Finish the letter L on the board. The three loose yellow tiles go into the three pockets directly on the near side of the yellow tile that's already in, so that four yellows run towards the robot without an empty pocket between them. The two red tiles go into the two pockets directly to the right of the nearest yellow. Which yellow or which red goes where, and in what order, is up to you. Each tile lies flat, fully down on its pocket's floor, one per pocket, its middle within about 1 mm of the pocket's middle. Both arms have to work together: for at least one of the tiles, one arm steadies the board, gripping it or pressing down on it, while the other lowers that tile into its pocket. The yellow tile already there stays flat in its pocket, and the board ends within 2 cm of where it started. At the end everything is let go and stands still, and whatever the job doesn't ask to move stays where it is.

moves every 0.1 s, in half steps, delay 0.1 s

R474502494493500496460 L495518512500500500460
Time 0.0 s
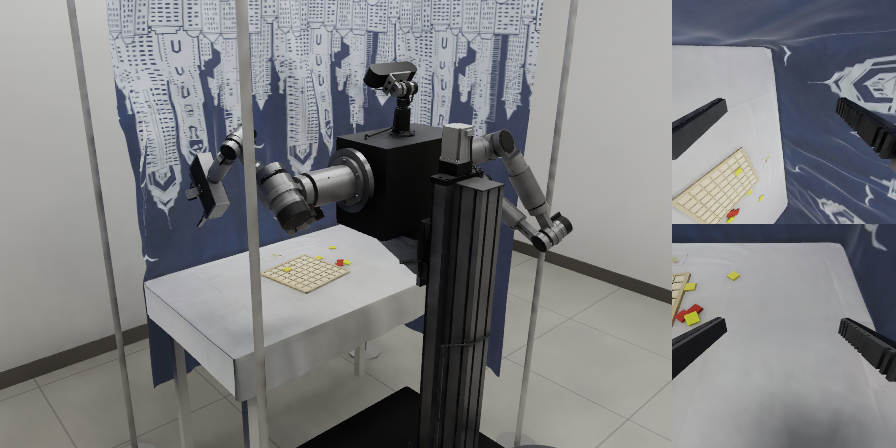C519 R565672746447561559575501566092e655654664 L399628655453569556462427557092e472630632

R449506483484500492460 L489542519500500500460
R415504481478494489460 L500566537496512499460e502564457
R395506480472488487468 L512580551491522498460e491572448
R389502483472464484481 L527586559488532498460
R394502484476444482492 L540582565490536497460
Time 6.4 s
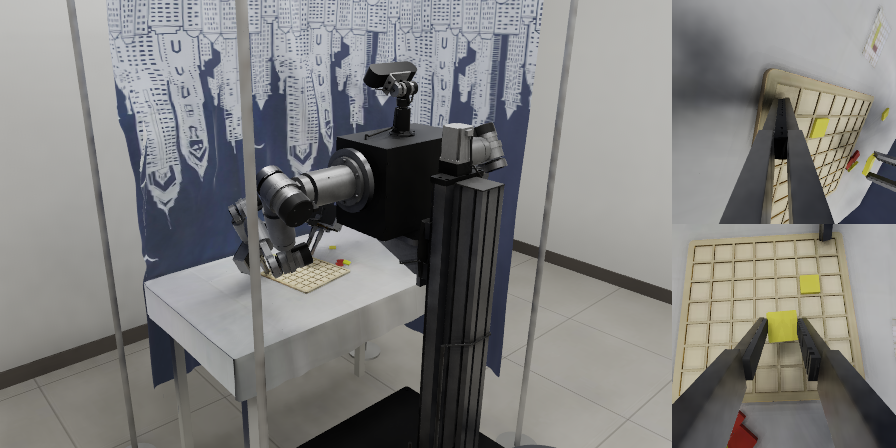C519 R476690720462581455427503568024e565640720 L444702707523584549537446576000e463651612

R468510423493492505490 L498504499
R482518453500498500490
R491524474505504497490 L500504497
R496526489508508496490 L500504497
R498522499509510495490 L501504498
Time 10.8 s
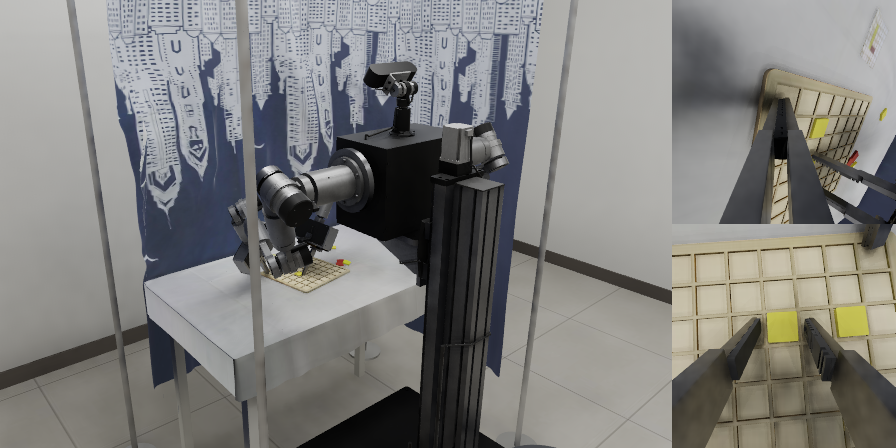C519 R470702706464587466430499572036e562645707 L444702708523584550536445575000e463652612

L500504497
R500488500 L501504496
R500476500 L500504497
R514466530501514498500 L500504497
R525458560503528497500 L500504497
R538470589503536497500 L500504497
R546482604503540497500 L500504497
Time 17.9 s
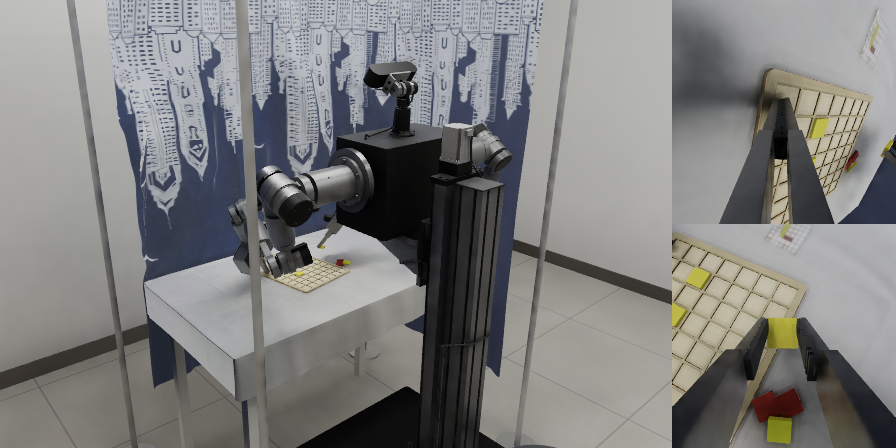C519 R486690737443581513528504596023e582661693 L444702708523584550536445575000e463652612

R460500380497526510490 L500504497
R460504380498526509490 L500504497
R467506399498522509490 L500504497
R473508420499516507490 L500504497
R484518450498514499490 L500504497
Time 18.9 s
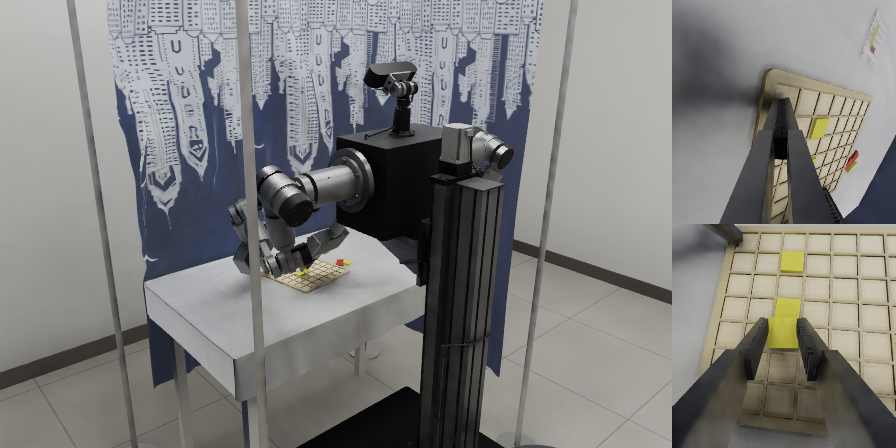C519 R474697703451582530559506581023e577657659 L444702708523584550536445575000e463651612

R500504503 L501504496
L500504497
L500504497
L500502497
L500504497
L500504497
L500504497
L501504496
L500504497
L500504497
L500504497
L500504497
L500504497
R501508498501504496490 L501504496
R501516498499506492490 L500504497
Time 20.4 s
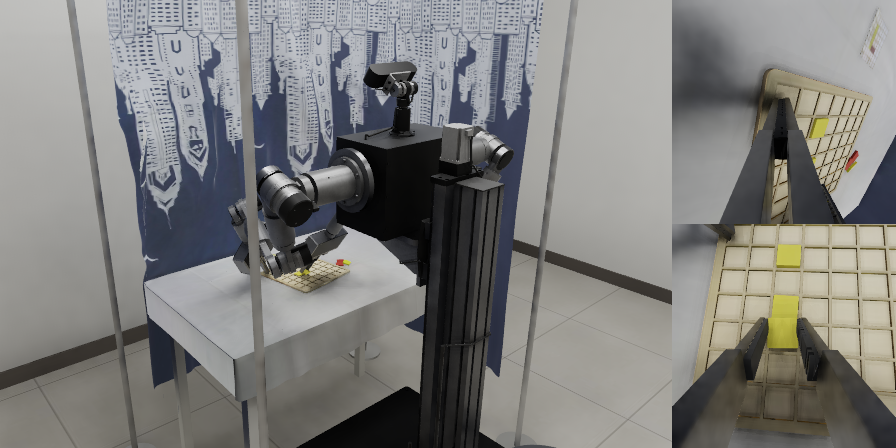C519 R475698703454583531561504579023e574656661 L444702708523584550536445575000e463652612

R501514498499504492490 L500504497
R500510500499504492490 L500502497
R500508500500504494490e488498521 L500504497
R498506499501504496490e491502524 L500504497
R500504500 L501504498
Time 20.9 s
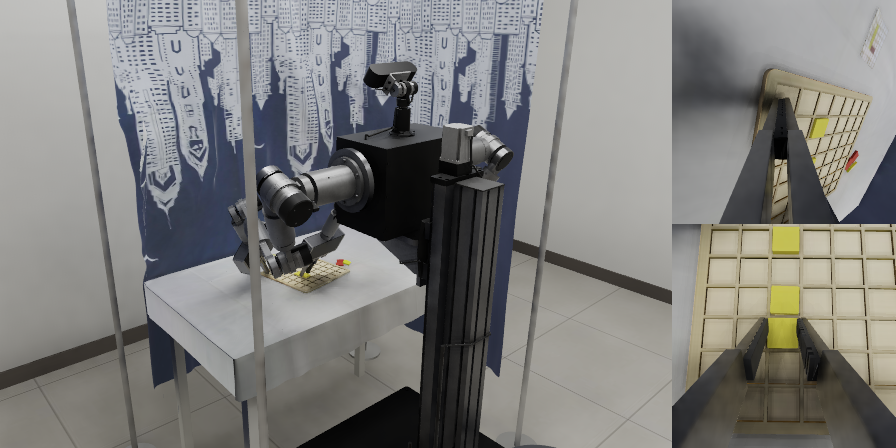C519 R475701703461586532565500576023e571654663 L444702708523584550536445575000e463652612

L500504497
L500502497
L500504497
L500504497
L500504497
L501504496
L500504497
L500504497
L500504497
L500504497
L500502497
L500504497
R500492503499496504490 L501504496
R500484503499492510490 L500504497
R502488501501494508490 L500504497
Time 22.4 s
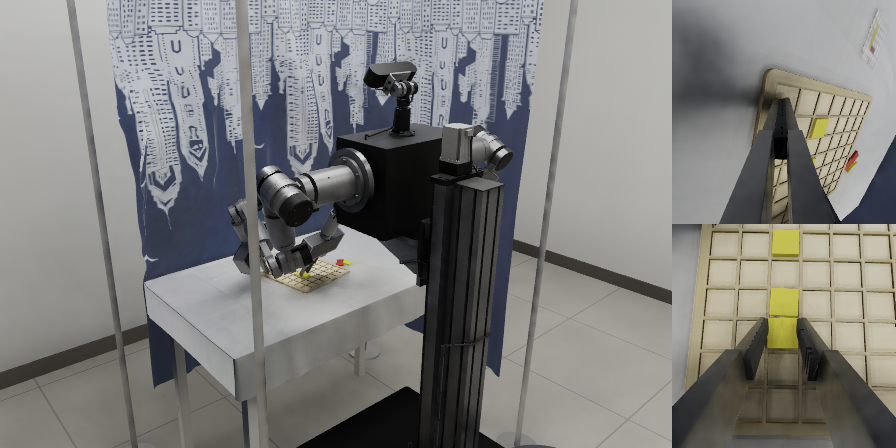C519 R475700703460586532563501577023e571655665 L444702708523584550536445575000e463652612

R501494498 L500504497
R500504500500502497490 L500504497
R500512500498506493490e486496517 L500504497
R500512500498506493490e486496520 L500504497
R499506502501502496490 L500504497
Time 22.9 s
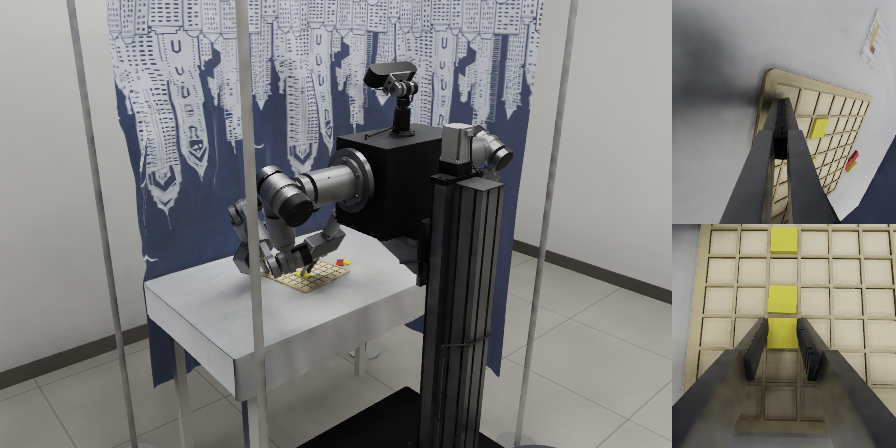C519 R475701703461586532564501577023e572656666 L444702708523584550536445575000e463652612

R500504500 L500504497
L501504496
L501502498
L500504497
L500504497
L500504497
L500504497
L500504497
L501504496
L500502497
L500504497
L501504496
L500504497
R498492499500498503490 L500504497
R498484499501496508490 L500504497
R498488499501496508490 L500504497
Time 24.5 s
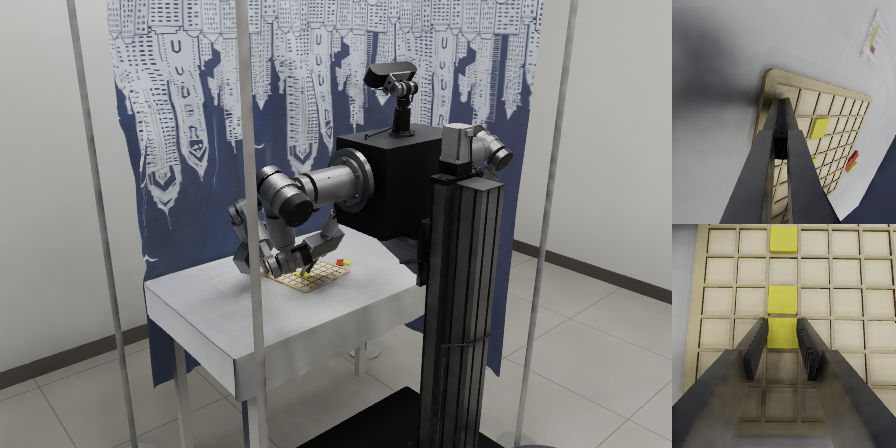C519 R475700703460586532564501577023e571655667 L444702708523584550536445575000e463652612

R500496500 L500504497
R500504500500502497490 L500504497
R500512500500504494490 L500504497
R500512500500504494490e486494514 L500504497
R500508500500504494490e487496515 L501504498
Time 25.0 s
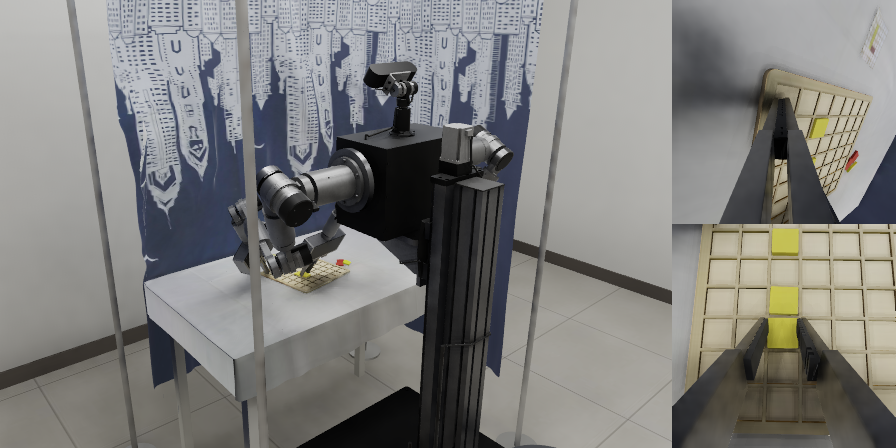C519 R475701703460586532565501576023e572656667 L444702708523584550536445575000e463652612

L501504496
L500504497
L500504497
L500504497
L500504497
L500504497
L501504496
L501504496
L500504497
L500504497
L500504497
L500504497
L503504497
R500500500500500500514 L500504497
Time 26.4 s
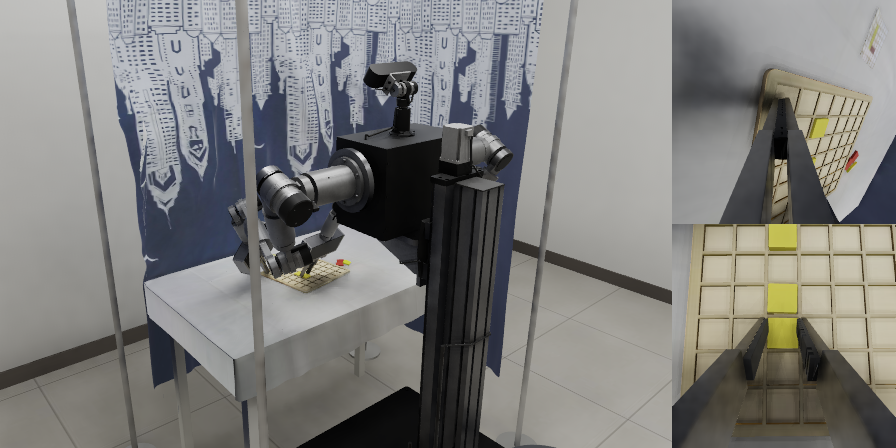C519 R475702703463587533566500575023e570655669 L443702708523584550536445575000e463652612

R500500500500500500513 L500504497
R500500500500500500507 L501504496
L500504497
L500504497
L501504496
R500488500 L500504497
R500476500 L500504497
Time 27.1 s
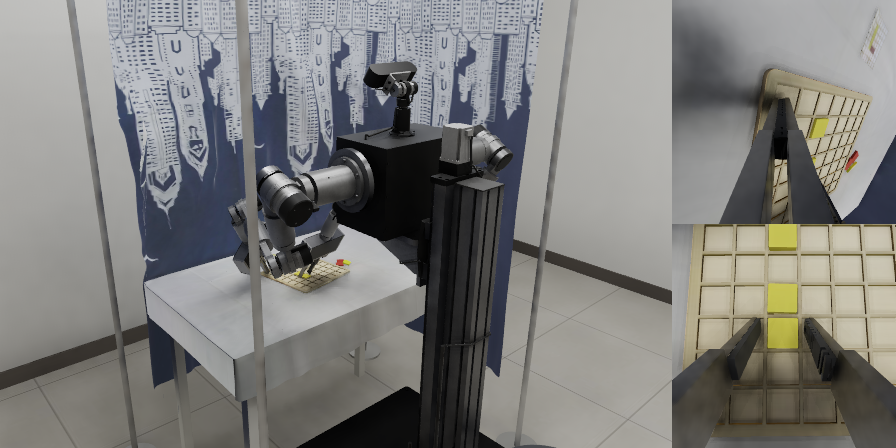C519 R475701703463587533566500575036e571656669 L443702708523584550536445575000e463652612

R525462521503492500500 L500504497
R551454542504482501500 L500504497
R574464567506478502500 L500502497
R593482575507476501500 L501502498
R601496582507478501500 L500504497
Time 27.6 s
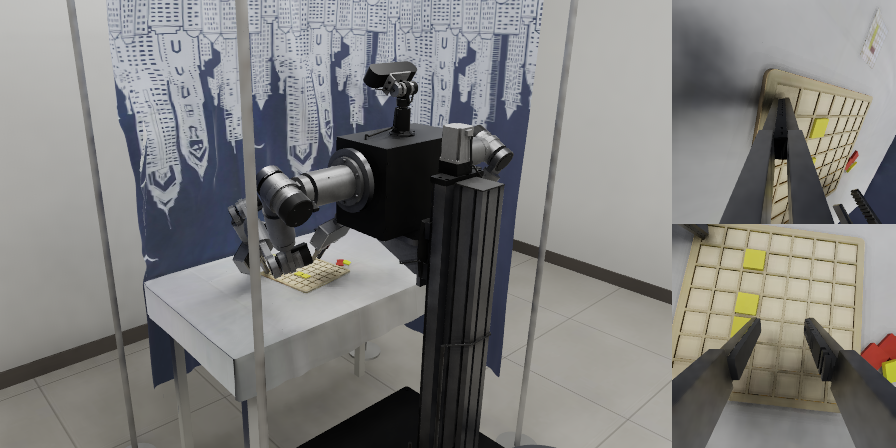C519 R486691713457585531554497584036e578660675 L443702708523584550536445575000e463652612

R600502583506476500500 L501504496
R586508572506480500500 L501504496
R571510559506484500500 L500504497
R546520536502488501500 L500504497
R528526523499492504500 L500504497
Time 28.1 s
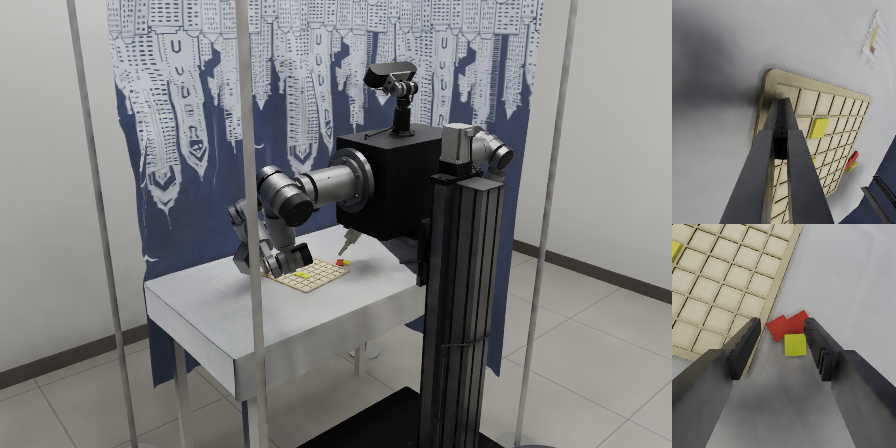C519 R508692731452584526537493592036e598667687 L443702708523584550536445575000e463652612

R510524506496494505500 L501504498
R504522501496498505500 L500504497
R500516500 L500504497
R503514500499498502500 L501504496
R500506500 L500504497
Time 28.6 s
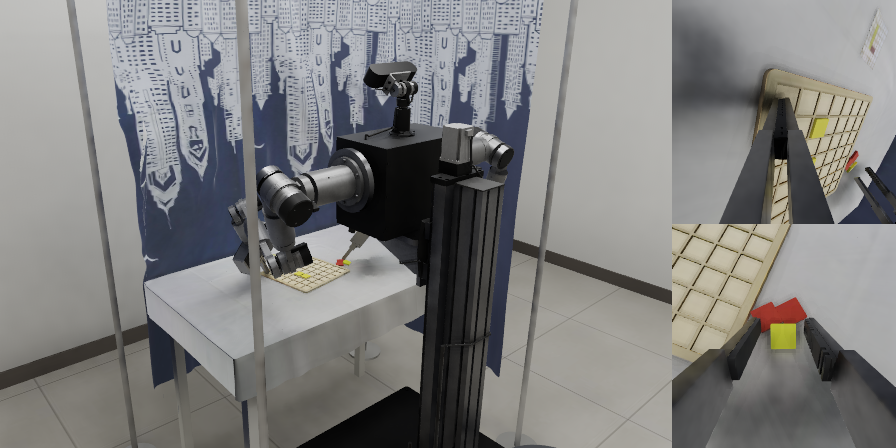C519 R510697732448582523534496594036e605668688 L443702708523584550536445575000e463651612

L500504497
L500502497
L501504496
L501504496
L500504497
L500504497
L500504497
L500504497
L500504497
L503504497
L500504497
L500504497
R503510500499500502500 L500502497
R504518501497498503500 L500504497
R504518501496498502500 L501504496
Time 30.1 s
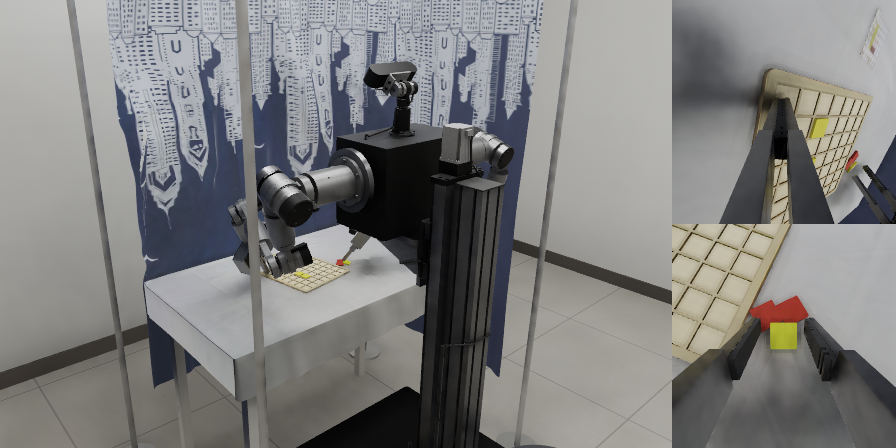C519 R510699732446582522533497594036e607669687 L443702708523584550536445575000e463652612

R503514500 L500504497
R503512500499500502500 L501504498
R502510501 L500504497
R502504501 L500504497
L500504497
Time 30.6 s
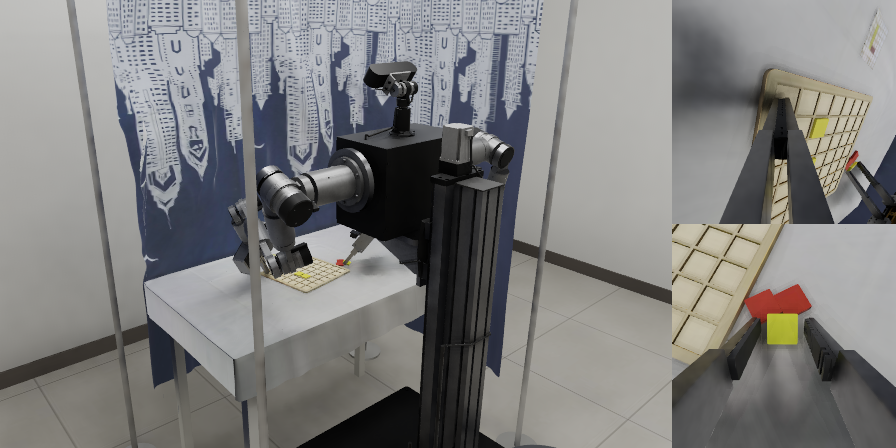C519 R511702732445581520533499595036e609669687 L443702708523584550536445575000e463652612

L500504497
L501504496
L500504497
L500504497
hold
L501504498
L500504497
L501504496
L501504496
L500504497
L500504497
R500500500499500502477 L500504497
R500500500499500502477 L501504498
R500500500500500500485 L500504497
R500500500500500500490 L500502497
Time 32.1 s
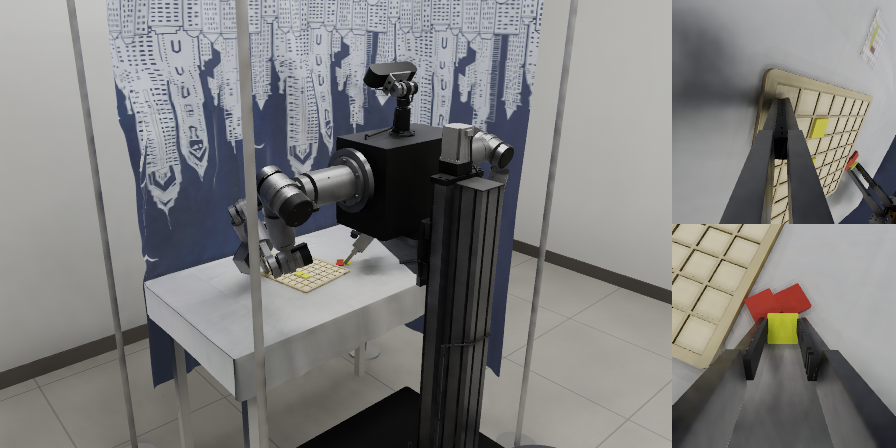C519 R511702732445581519533500595024e610669687 L443702708523584550536445575000e463652612

R500500500500500500490 L501504496
R500500500500500500490 L500504497
R500484500 L500504497
R500468500 L501504496
R475456489496504499490 L501504496
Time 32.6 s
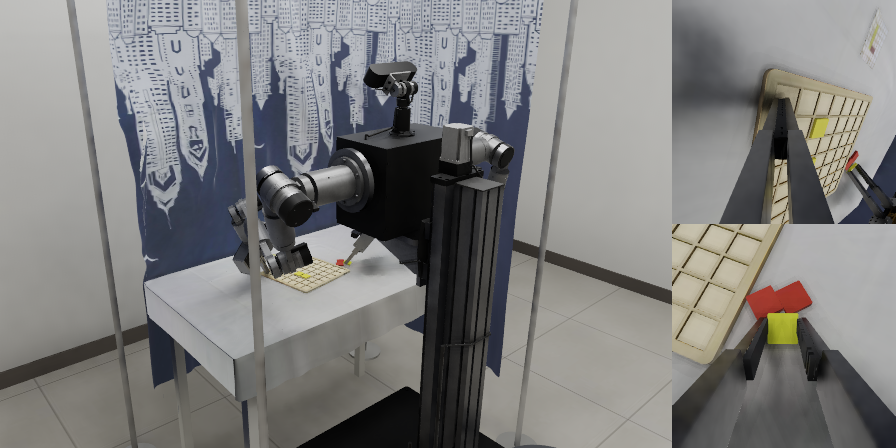C519 R511701732446582519532500595024e607668687 L443702708523584550536445575000e463652612

R447448479493508496490 L500504497
R417456465490510497490 L500504497
R399470455490512497490 L500504497
R389480452488512495490 L500504497
R389484452488512495490 L500504497
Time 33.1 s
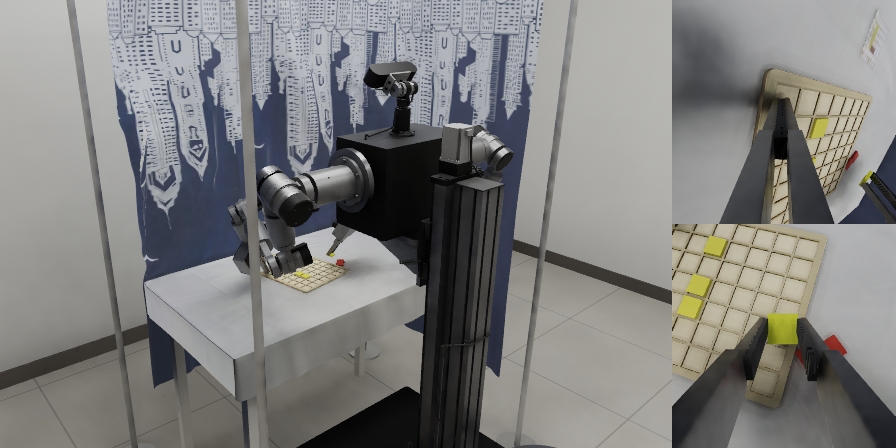C519 R493692725450585517542506591023e586664687 L443702708523584550536445575000e463652612

R394492453490510497490 L501504496
R395498454490510497490 L500504497
R414504462491508495490 L500504497
R432504469494506498490 L500504497
R460514482500510494490 L500504497
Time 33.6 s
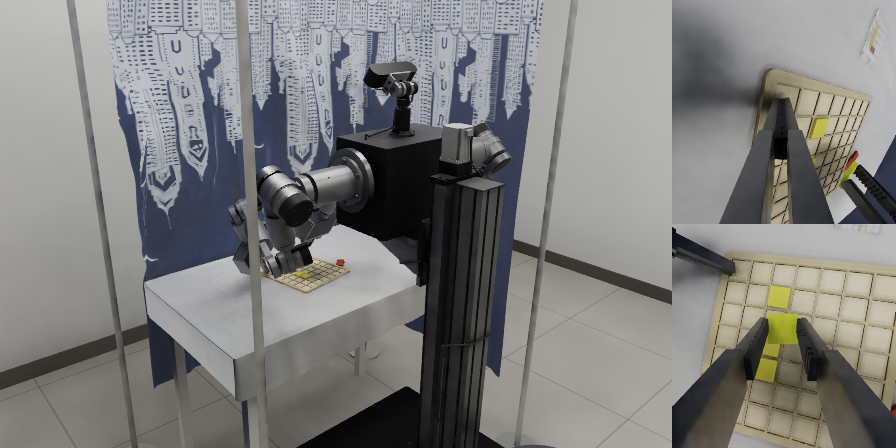C519 R468692713455588513550513585023e565652684 L443702708523584550536445575000e463652612

R481522492502512491490 L500504497
R491520498503510490490 L501504496
R497516500505508491490 L503502497
R500512500504506493490 L500504497
R500510500502504494490 L500504497
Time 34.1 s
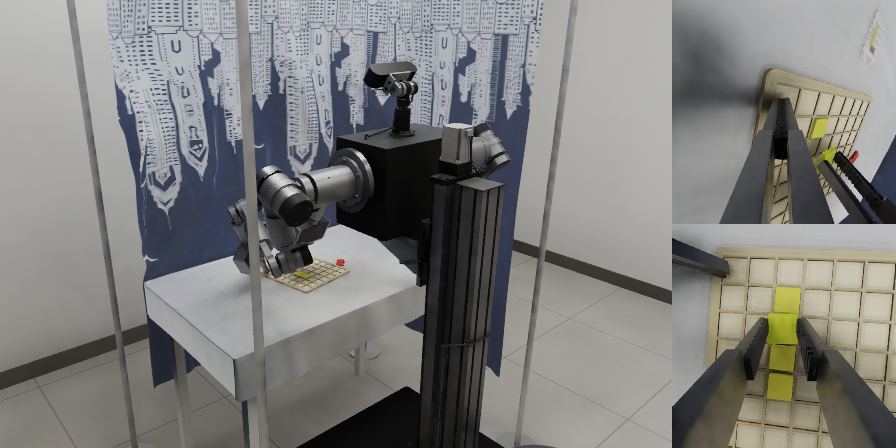C519 R464697712464591518559507580023e558647683 L443702708522584550537445575000e463652612

R500504500 L500504497
L500504497
L500504497
L501504496
L503504497
L500504497
L500504497
L501504498
L500504497
L500504497
L500504497
L501504496
L501504496
R499508502503504497490 L500504497
R499516502502508494490 L500504497
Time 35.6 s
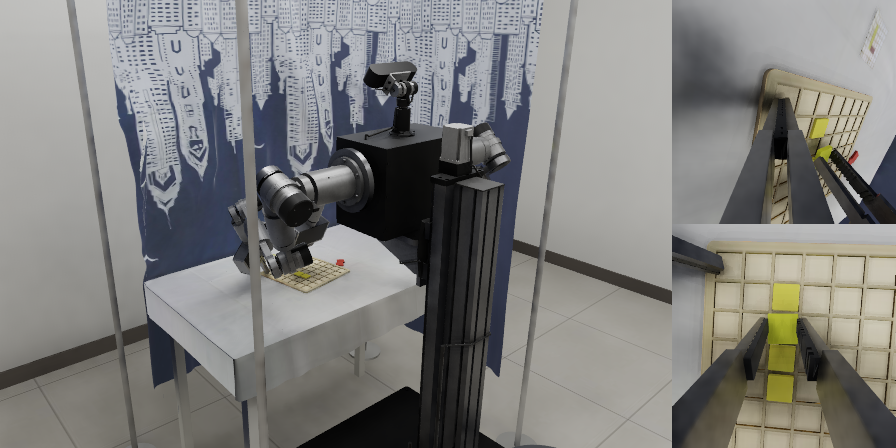C519 R465698712466592520561505579023e557646683 L443702708522584550537445575000e463652612

R499516502502508494490 L500504497
R499512502502506494490 L500504497
R500510500504504495490 L501504496
R500506500 L500504497
R500504500e498498512 L500504497
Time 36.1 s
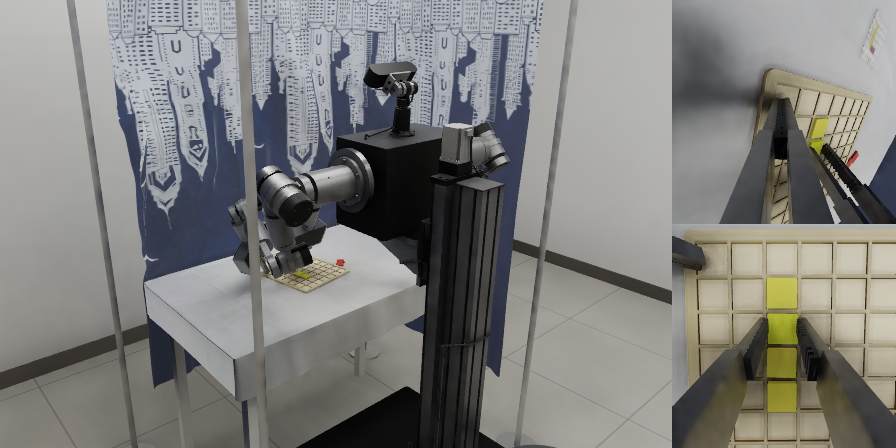C519 R464701712472593524566500576023e555643683 L443702708523584550536445575000e463652612

Re498498512 L500504497
L500504497
L503502497
L501504496
L500504497
hold
L500504497
L501504496
L501504496
L500504497
L501504498
L500504497
R500500500498500499514 L500504497
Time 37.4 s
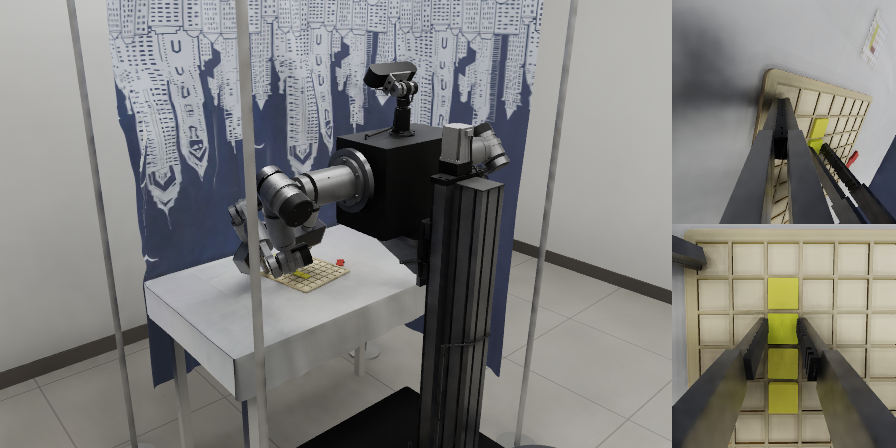C519 R464702712472593525565500576023e555643684 L443702708523584550536445575000e463652612

R500500500498500499512 L500504497
R498500499500500500506 L500504497
L501504496
L500504497
L500504497
R500488500 L500504497
R500476500 L500504497
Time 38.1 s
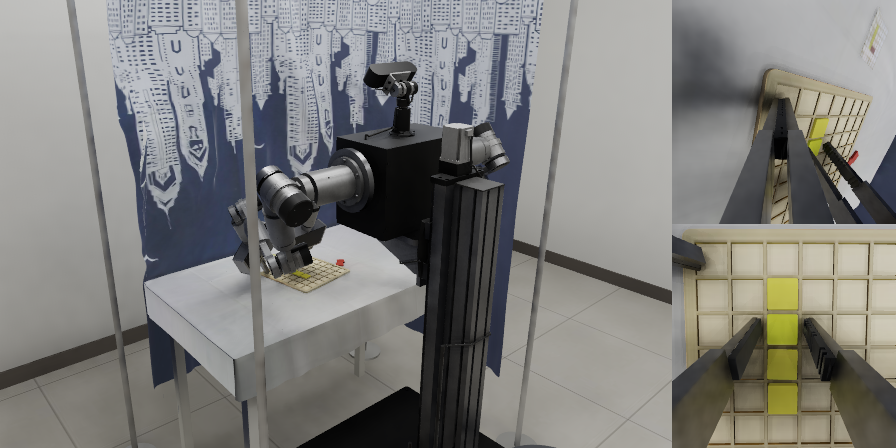C519 R464702712472593524565500576035e555644684 L443702708523584550536445575000e463652612

R528462516502520507500 L501504496
R558454530503540513500 L500504497
R589468546501552517500 L501504498
R607482556503558518500
R614496557503560518500 L500504497
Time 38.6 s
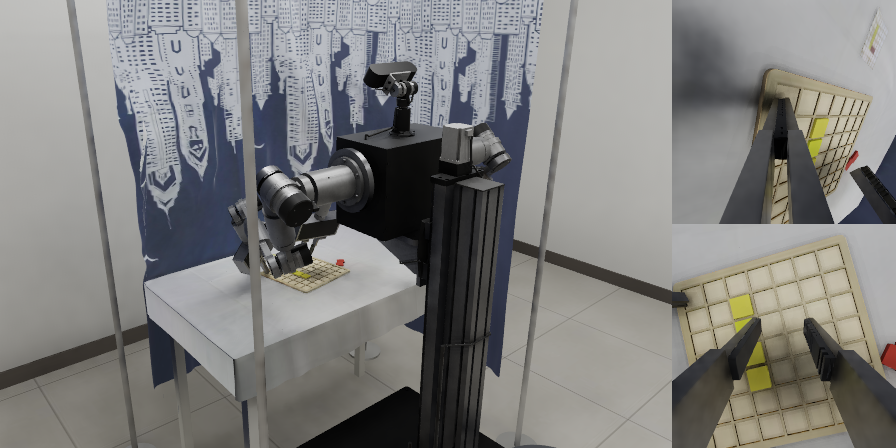C519 R477691720471589535585507552035e562650680 L443702708523584550536445575000e463652612

R613502555503560518500 L500504497
R598510548503550515500 L500504497
R580514538503540513500e551528486 L500504497
R553522524500530503500 L500504497
R531528513501522493500 L501504496
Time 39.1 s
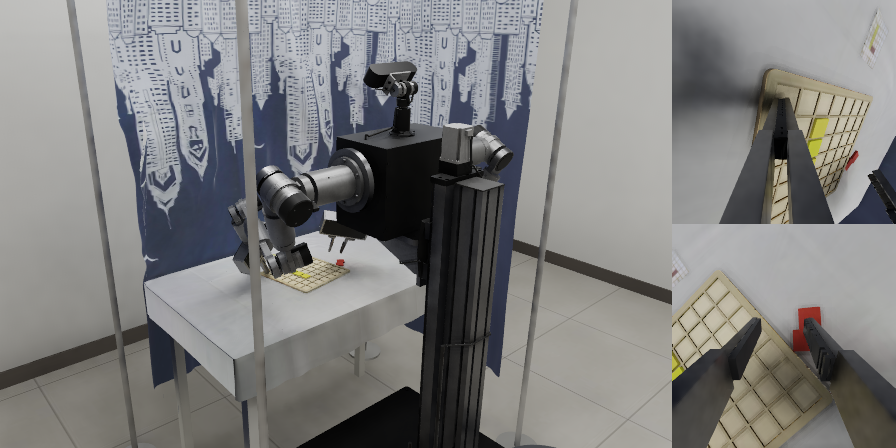C519 R502693732479585549598519509035e576659674 L443702708523584550536445575000e463652612

R512524505500516487500 L500502497
R503520503499512486500 L500504497
R500514500499508489500 L500504497
R498510499499504492500 L500504497
R498504499 L500504497
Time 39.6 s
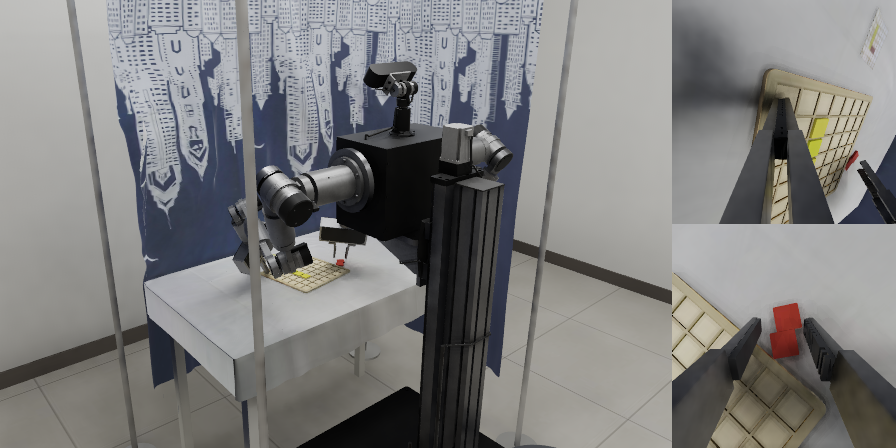C519 R505699733493586550600509497035e572657675 L443702708523584550536445575000e463652612

L500504497
L501504496
L500504497
L500504497
L500502497
L500504497
L501504496
L500504497
L500504497
L501504498
L500504497
L500502497
R502510501501504493500 L500504497
R502520501499506486500 L501504496
R500518500499504489500 L503504497
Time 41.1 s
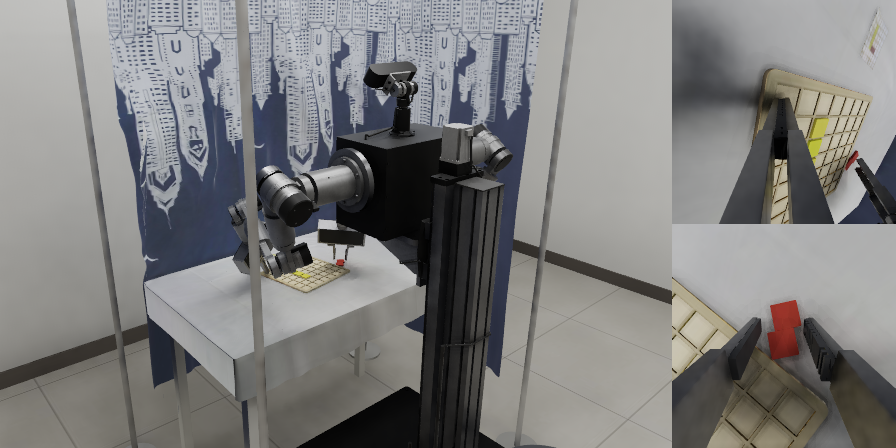C519 R505701733499587550600505495035e570656675 L443702708523584550536445575000e463651612

R498512499499504492500 L501504498
R500506500 L500504497
L500504497
L500504497
L500504497
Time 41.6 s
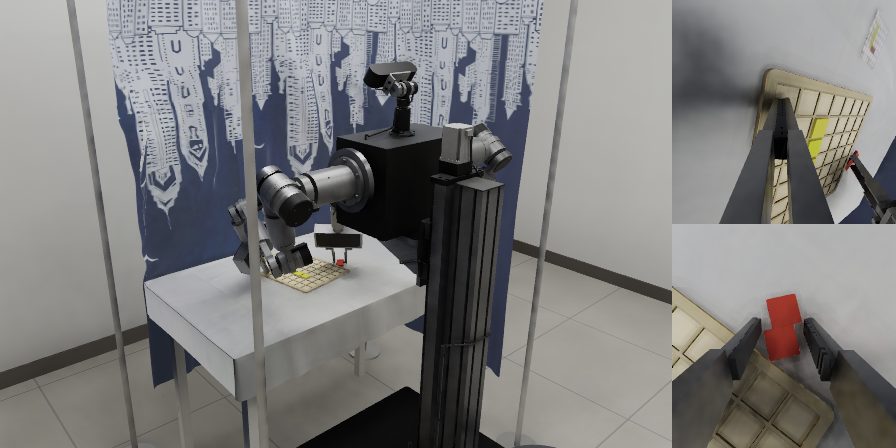C519 R506703733505587549600499493035e567654677 L443702708523584550536445575000e463652612

L500504497
L500504497
L503504497
L503504497
L500504497
L500504497
L500504497
L500504497
L500504497
R500500500500500500477 L500504497
R500500500500500500477 L501504496
R500500500500500500487 L501504496
R498500499500500500489 L500504497
R500500500500500500489 L500504497
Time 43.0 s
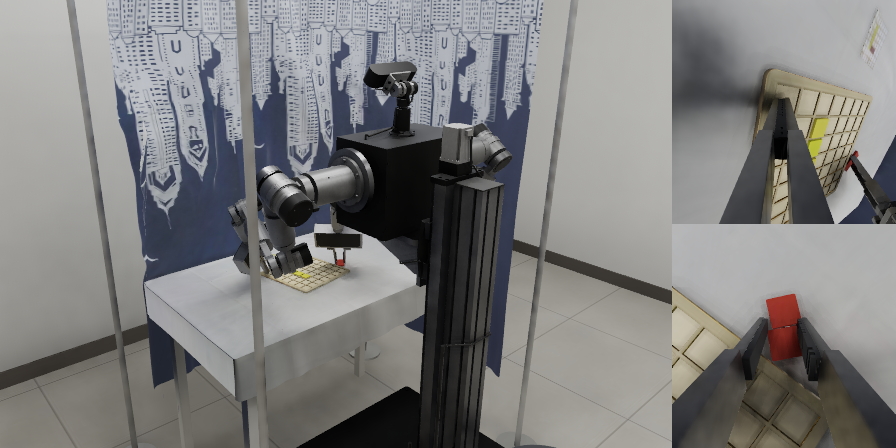C519 R506703733505587549600499493024e566654677 L443702708523584550536445575000e463652612

R500500500500500500489 L501504498
R502484501 L501504498
R505468504 L500504497
R482452487498478499490 L500502497
R459442468497454495490 L501504496
R433458446497442495490 L501504496
R416476432498438493490 L500504497
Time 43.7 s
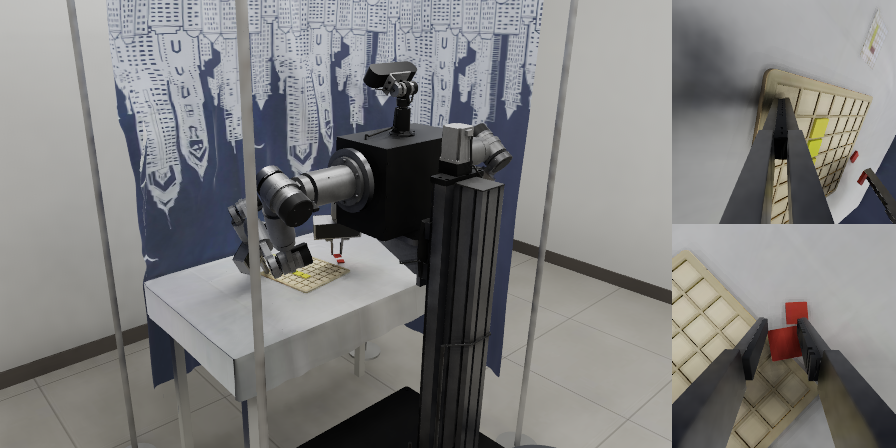C519 R500693729496588548599496515024e565653677 L443702708523584550537445575000e463652612

R425494437498446493490 L500504497
R437506450497456495490 L500504497
R462518471498470499490e503504513 L500504497
R482526485499482504490e518516513 L501504496
R494526495499490504490 L501504496
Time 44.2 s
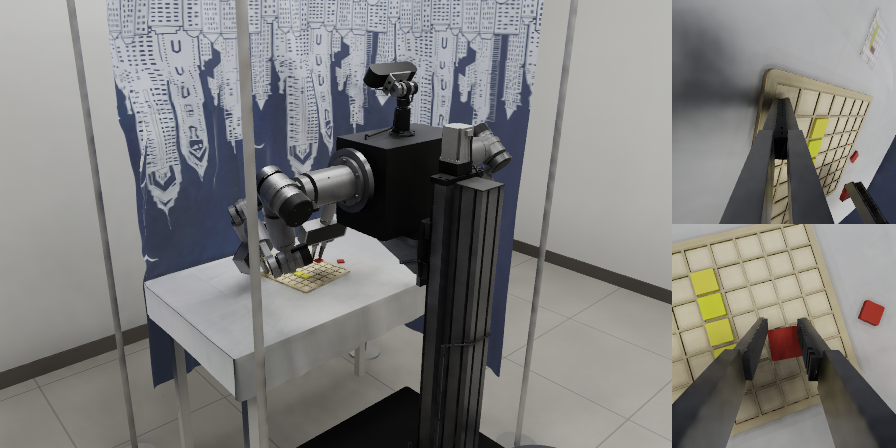C519 R484693717480589542585494553024e563651677 L443702708523584550536445575000e463652612

R498522499499494504490 L501504498
R500516500 L500504497
R501514498500498503490 L500504497
R500506500 L500504497
L501504496
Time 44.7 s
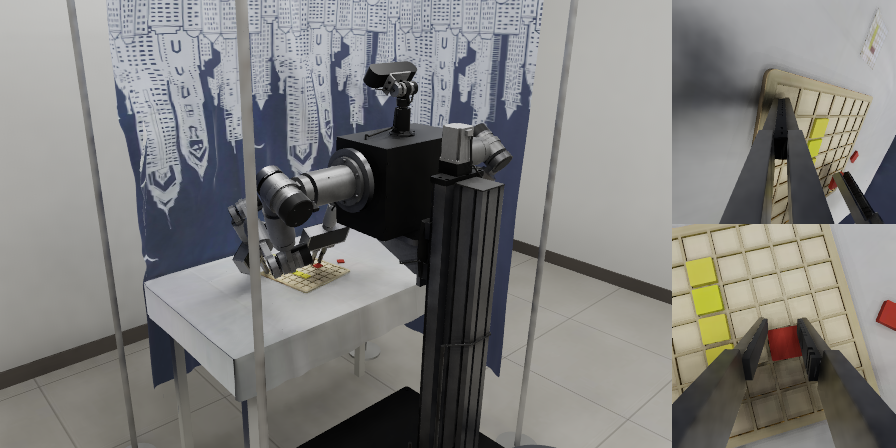C519 R484697716476588541582496557024e567655677 L443702708523584550536445575000e463652612

L503504497
L500504497
L500504497
L500504497
L500504497
L501504496
L500504497
L500504497
L501502496
L500504497
L500504497
L501504498
R500508497500494503490 L501504498
R498516496500488506490 L500502497
R500518497500490503490 L501504496
R500514500500494503490 L500504497
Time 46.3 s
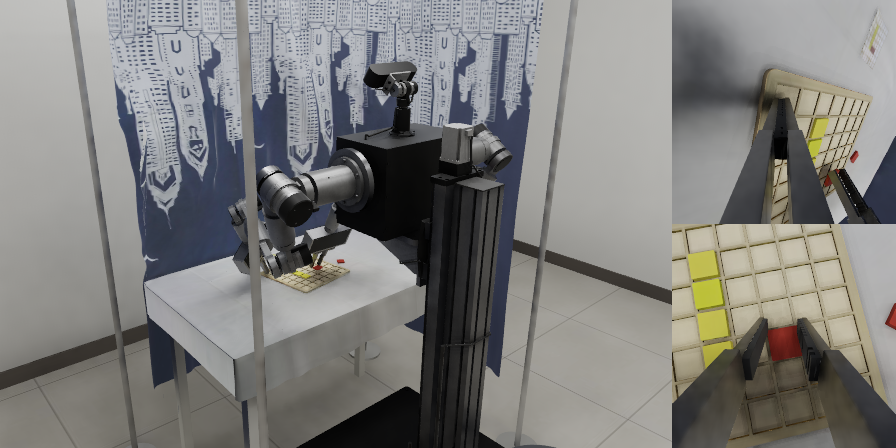C519 R483699716472587540579498561024e570656678 L443702708523584550536445575000e463651612

R500510500 L500504497
R500510500 L500504497
R500504500 L500504497
L501504496
L501504496
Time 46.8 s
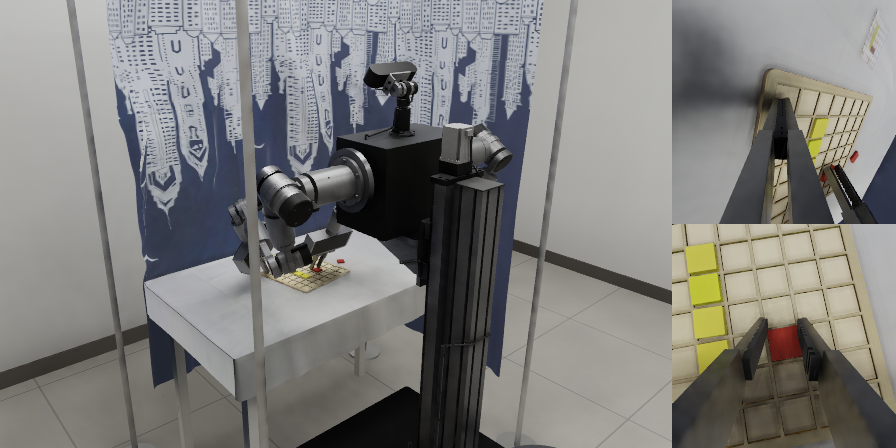C519 R483701716470587539578499563024e572658678 L443702708523584550536445575000e463652612

L500504497
L500504497
L501504496
L500504497
L501504498
L501504498
L500504497
L500504497
L500504497
L501504496
R500494500 L501504496
R501486498500500497490 L500504497
R500486500 L500504497
R497490500
R500504500 L503504497
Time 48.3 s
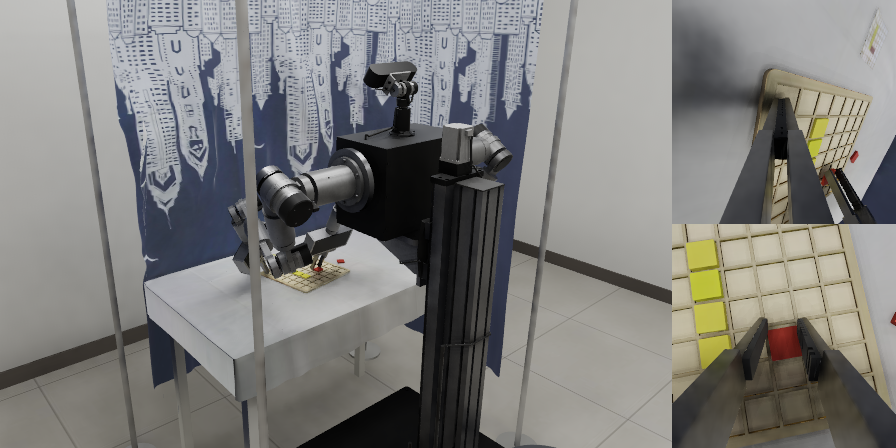C519 R484700715471588539578498563024e571657678 L443702708523584550536445575000e463652612

R500512500500498503490 L501504496
R500512500 L500504497
R500510500500498503490 L500504497
R500504500 L500504497
L500504497
